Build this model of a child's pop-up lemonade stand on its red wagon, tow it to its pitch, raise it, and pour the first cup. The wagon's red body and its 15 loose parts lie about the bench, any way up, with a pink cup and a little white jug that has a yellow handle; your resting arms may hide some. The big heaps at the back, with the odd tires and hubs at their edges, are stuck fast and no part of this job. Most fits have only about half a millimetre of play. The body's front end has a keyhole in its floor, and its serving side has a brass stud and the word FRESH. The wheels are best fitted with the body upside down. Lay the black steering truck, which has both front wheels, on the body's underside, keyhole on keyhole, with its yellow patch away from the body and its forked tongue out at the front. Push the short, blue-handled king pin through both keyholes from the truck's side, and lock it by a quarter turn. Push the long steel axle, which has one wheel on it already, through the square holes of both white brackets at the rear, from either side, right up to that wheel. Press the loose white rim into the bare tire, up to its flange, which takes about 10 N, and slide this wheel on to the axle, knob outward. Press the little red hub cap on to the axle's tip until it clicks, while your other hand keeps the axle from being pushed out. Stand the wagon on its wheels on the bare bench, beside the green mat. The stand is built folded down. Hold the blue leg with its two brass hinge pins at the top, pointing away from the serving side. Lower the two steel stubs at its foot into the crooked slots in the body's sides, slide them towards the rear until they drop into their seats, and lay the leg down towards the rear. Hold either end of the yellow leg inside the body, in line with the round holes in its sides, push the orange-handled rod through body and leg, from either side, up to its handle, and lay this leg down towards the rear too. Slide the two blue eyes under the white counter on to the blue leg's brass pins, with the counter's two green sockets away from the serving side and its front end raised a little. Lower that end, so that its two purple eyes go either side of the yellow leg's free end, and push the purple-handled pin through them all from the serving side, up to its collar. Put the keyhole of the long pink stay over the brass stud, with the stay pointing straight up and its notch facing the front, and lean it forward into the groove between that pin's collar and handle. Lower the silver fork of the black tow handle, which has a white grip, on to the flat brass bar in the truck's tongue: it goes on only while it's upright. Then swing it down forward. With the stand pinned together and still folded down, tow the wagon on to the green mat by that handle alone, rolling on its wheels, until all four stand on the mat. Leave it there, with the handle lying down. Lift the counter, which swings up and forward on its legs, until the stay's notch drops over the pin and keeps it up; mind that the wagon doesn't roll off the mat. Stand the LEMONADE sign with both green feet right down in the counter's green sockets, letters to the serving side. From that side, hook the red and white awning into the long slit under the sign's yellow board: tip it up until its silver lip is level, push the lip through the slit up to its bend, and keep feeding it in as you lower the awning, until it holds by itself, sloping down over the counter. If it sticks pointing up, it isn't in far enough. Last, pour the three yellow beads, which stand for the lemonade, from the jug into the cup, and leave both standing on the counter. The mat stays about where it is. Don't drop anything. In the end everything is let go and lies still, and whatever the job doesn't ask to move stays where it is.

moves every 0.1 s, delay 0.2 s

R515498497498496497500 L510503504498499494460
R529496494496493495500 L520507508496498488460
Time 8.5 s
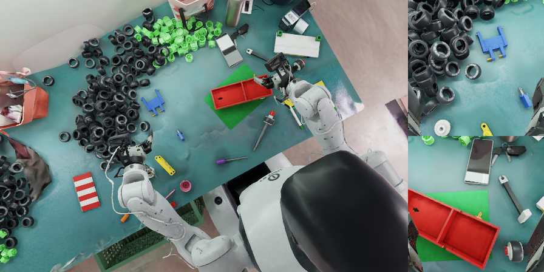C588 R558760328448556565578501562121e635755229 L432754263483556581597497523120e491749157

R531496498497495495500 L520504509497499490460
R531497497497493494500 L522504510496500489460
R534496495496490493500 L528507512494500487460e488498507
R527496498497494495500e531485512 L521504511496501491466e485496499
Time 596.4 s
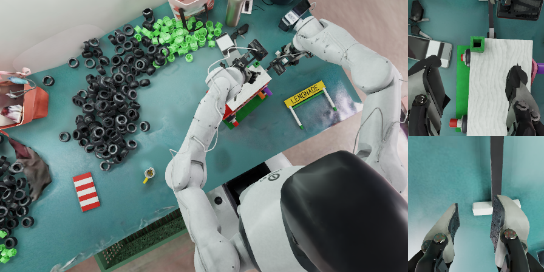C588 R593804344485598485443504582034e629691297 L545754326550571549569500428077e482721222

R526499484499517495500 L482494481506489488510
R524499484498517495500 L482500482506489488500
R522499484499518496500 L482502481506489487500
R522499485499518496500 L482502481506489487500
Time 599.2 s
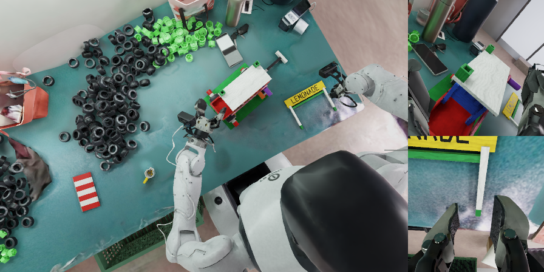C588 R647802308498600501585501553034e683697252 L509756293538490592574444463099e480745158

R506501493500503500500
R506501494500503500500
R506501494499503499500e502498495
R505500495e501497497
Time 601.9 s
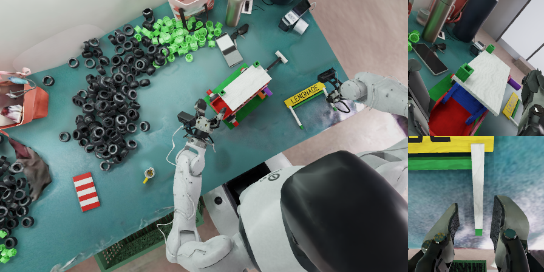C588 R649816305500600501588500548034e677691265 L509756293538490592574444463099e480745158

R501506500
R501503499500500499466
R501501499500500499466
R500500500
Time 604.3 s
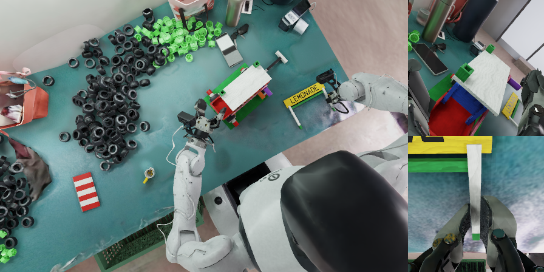C588 R652815303504600498587497550010e677691264 L509756293538490592574444463099e480745158

R492490509503502503492
R498498502
hold
hold
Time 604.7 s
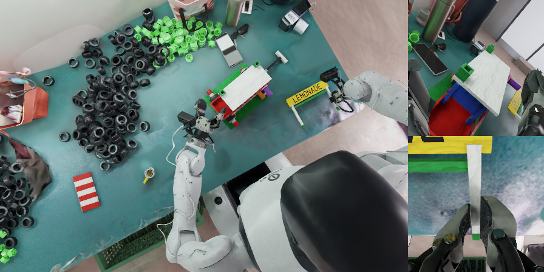C588 R649809304501600500588499547010e682697253 L509756293538490592574444463099e480745158

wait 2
Re498489509
Re496478518
R502501498e495478518
R501503495e495484514
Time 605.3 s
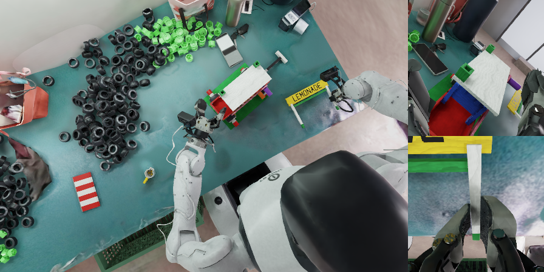C588 R649808306500600502588499547010e682695254 L509756293538490592574444463099e480745158

R494503499e494486514
R487502504501500503492e493487517
R487502503501500503492e492487517
R490501503e492485517
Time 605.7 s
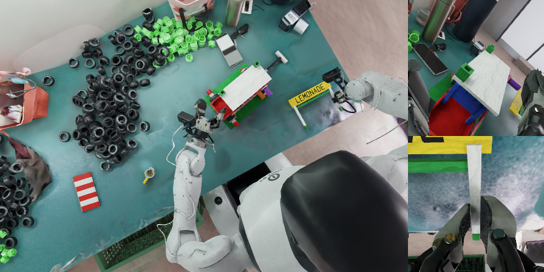C588 R652809304503600500588498547010e681690257 L509756293538490592574444463099e480745158

R492501501e491482518
R494502500e489479521
R496502499e485474527
R496502499e478467535
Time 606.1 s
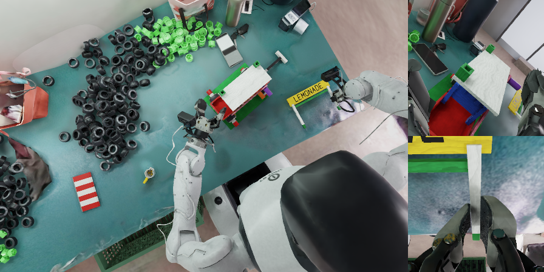C588 R650808305501600501588498547010e681689259 L509756293538490592574444463099e480745158

R496501499e471460544
R496501500e463453552
R496501500e454447560
R496501499e444442568
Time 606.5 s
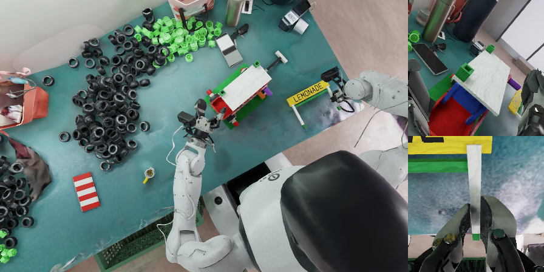C588 R650808305501600501588499547010e680688260 L509756293538490592574444463099e480745158

R496501499e434437576
R496501499e423433583
R497501500e412430590
R496501500e400428597
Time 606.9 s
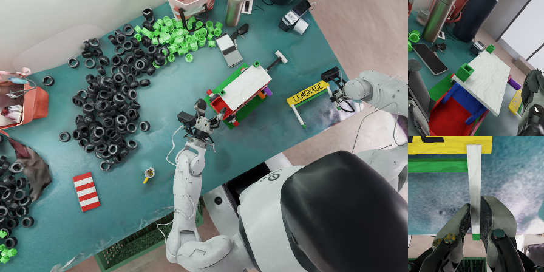C588 R650808304501600501588499547010e680686261 L509756293538490592574444463099e480745158

R495502500e400430596
R494502500e401432595
R492502500e401434594
R490503500e402437592
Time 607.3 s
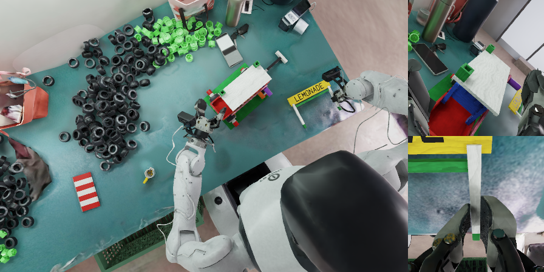C588 R652808305501600501589498546010e679684262 L509756293538490592574444463099e480745158

R488504500499497501492e403441591
R484505500499496501492e404446589
R480507500498496502492e406452586
R474509499498495502492e409459583
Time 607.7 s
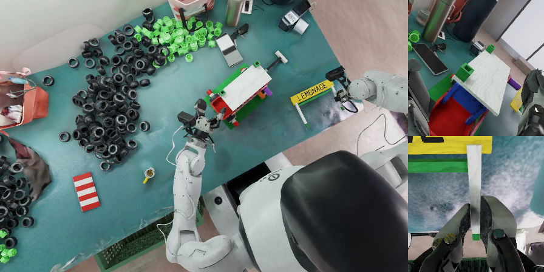C588 R656807305502600502590497543010e677678265 L509756293538490592574444463099e480745158

R469512499498494502492e413468578
R463515498497493503492e419478572
R458519497497493504492e426488565
R456521495496493504492e435496557
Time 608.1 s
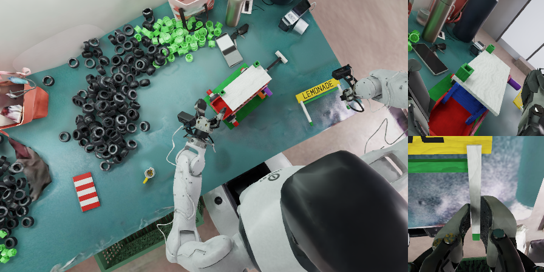C588 R660804306504600503591495541010e670670271 L509756293538490592574444463099e480745158

R456522493496493504492e445503548
R459522491496493504492e456508538
R464521489496494504492
R472518489496496503492
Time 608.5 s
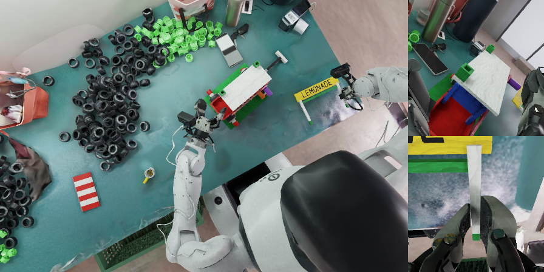C588 R656804307503600504590495544010e661666280 L509756293538490592574444463099e480745158

R478514491497497503492e488510511
R479511493498497503492e489508510
R480511492498497503492
R479512491497498503492
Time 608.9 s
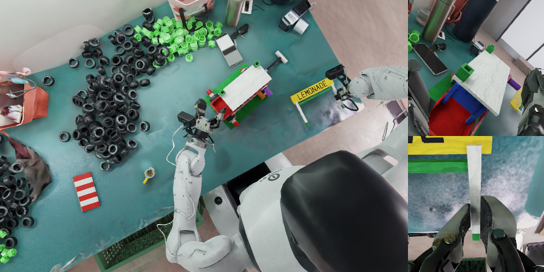C588 R654806307503600503589496546010e656667284 L509756293538490592574444463099e480745158

R479512493497498503492
R483510494498498503492
R489507495
R492504497
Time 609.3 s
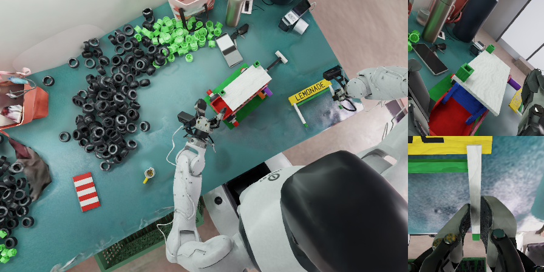C588 R651808305501600501588498547010e655668285 L509756293538490592574444463099e480745158

R495502498
R497501499
hold
hold
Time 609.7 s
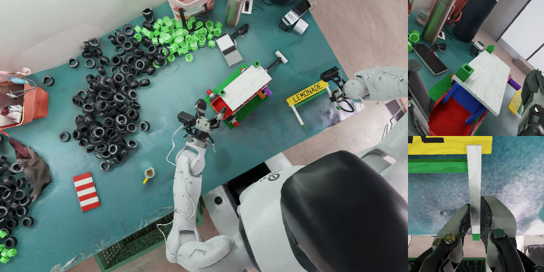C588 R649809305500600501588499547010e655668285 L509756293538490592574444463099e480745158

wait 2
R490480508506498503492
R481460517512496507492
R477449522515496508492
R478447520515496508492
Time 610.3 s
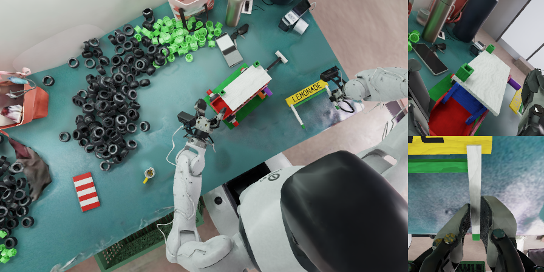C588 R645801307495600508587500550010e654662282 L509756293538490592574444463099e480745158

R478447517514496508492
R479447515513497508492
R480446514512497508492
R480446513513497507492
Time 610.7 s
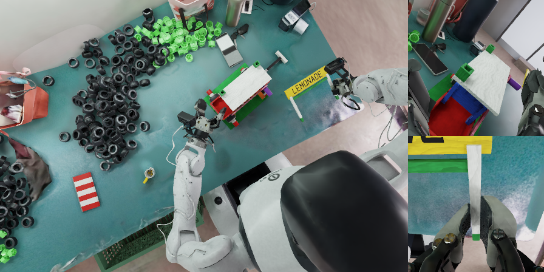C588 R635780314482595527584500554010e653645273 L509756293538490592574444463099e480745158

R479448513513497507492
R476451512512497509492
R472472513512498508492
R468492512510499507492
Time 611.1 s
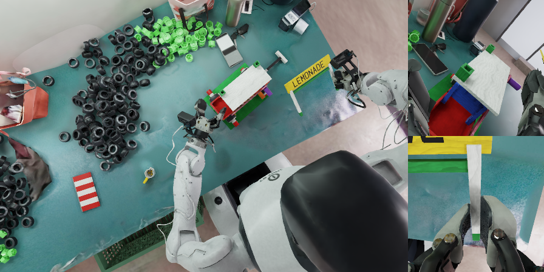C588 R626759319470586542581500558010e651634263 L509756293538490592574444463099e480745158

R463501509508498507492
R476501506505498504492
R475501504505498505492
R469499508509499507492
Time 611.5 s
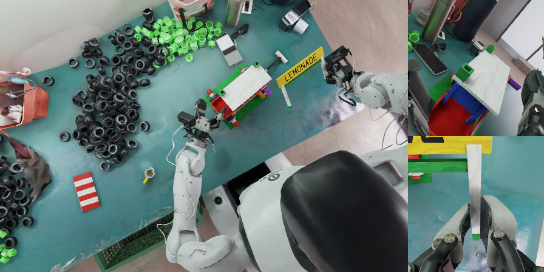C588 R614757324462577551580499560010e655636262 L509756293538490592574444463099e480745158

R463499507509498508492
R476500504505498505492
R476498504505498505492
R470495507509499507492
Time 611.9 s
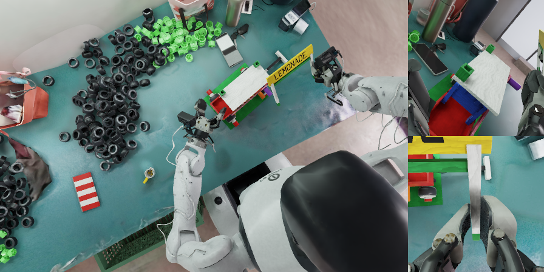C588 R602757327455567559579499561010e659643267 L509756293538490592574444463099e480745158

R464494506510499509492
R464494505509498509492
R464491505510498509492
R469491505509499508492
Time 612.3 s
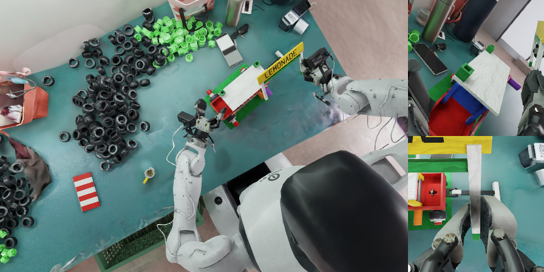C588 R589754330448553567578499562010e662653271 L509756293538490592574444463099e480745158

R469490503509499509492
R468487504511499510492
R474490502508500508492
R474487501509500509492
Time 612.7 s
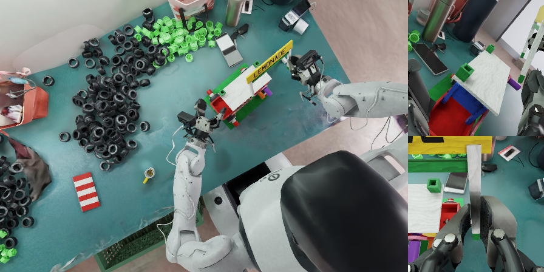C588 R576748333441535573577498564010e665666275 L509756293538490592574444463099e480745158

R468481501513499511492
R470490500511500510492
R475500498508500508492
R479504498506499506492
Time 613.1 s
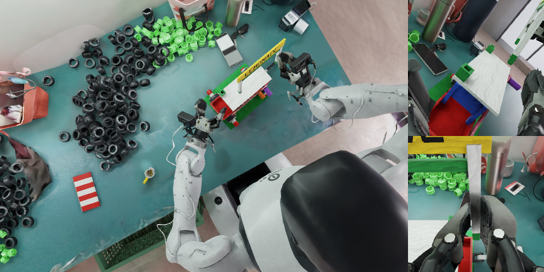C588 R564740334438513577578499563010e662677281 L509756293538490592574444463099e480745158

R484504499505500504492
R491502499503500502492
R493504499502500501492
R493505501502500501492
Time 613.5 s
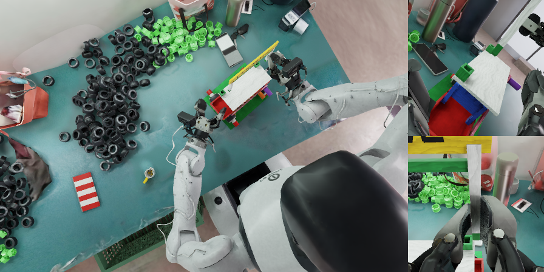C588 R558741333437503577577500563010e654683288 L509756293538490592574444463099e480745158

R493506500502500501492e482501510
R495505500502500502492e482500509
R494506499
R495506500502500500492
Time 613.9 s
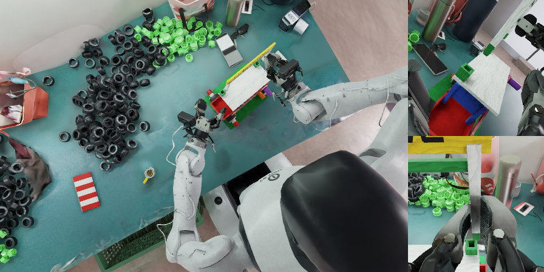C588 R555742334437499578578500563010e649684291 L509756293538490592574444463099e480745158

R495504501
R498503501
Re495498502
Re496498502
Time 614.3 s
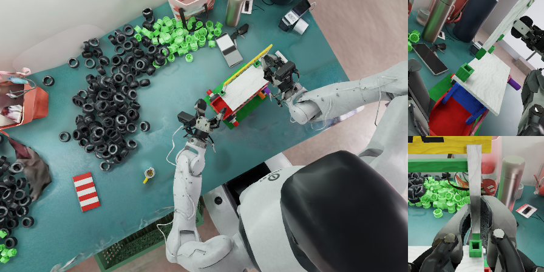C588 R553744334437498578578499563010e645686293 L509756293538490592574444463099e480745158

hold
hold
hold
hold
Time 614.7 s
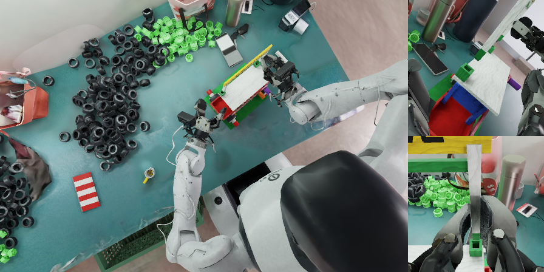C588 R553744334437498578578499563010e644686293 L509756293538490592574444463099e480745158

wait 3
R499504500
R499507500
R498509499499499501492
R498509499
R499508499
R499508499e490500504
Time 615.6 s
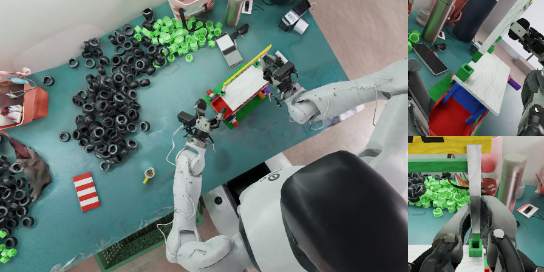C588 R553747334436497577577499564009e643687294 L509756293538490592574444463099e480745158

R499507499e490499504
R498504499
R500502500
R500502500
